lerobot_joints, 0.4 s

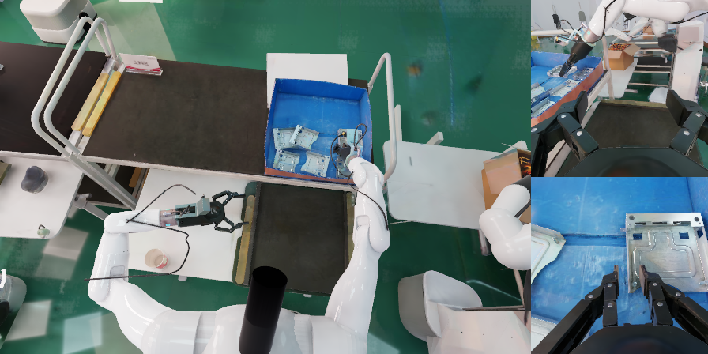R joints 104 -65 -53 26 -122 -49 85, 783 -364 288, 75 -1 -66, -1 -100 1, 27. L joints -64 35 24 -73 39 81 -7, 389 46 448, 19 -98 -9, -98 -19 -7, 95. Camera 66 -12 1343, 45 0 -89, 3 -100 2
{"right_j1.pos": 104.4, "right_j2.pos": -64.8, "right_j3.pos": -53.0, "right_j4.pos": 26.2, "right_j5.pos": -121.7, "right_j6.pos": -49.0, "right_j7.pos": 84.6, "right_grip.pos": 28, "left_j1.pos": -63.9, "left_j2.pos": 34.7, "left_j3.pos": 23.5, "left_j4.pos": -73.3, "left_j5.pos": 39.5, "left_j6.pos": 81.3, "left_j7.pos": -6.7, "left_grip.pos": 100}

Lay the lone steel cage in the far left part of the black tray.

{"right_j1.pos": 103.9, "right_j2.pos": -65.0, "right_j3.pos": -52.9, "right_j4.pos": 26.0, "right_j5.pos": -121.6, "right_j6.pos": -48.2, "right_j7.pos": 84.6, "right_grip.pos": 0, "left_j1.pos": -63.9, "left_j2.pos": 34.7, "left_j3.pos": 23.5, "left_j4.pos": -73.3, "left_j5.pos": 39.5, "left_j6.pos": 81.3, "left_j7.pos": -6.7, "left_grip.pos": 100}
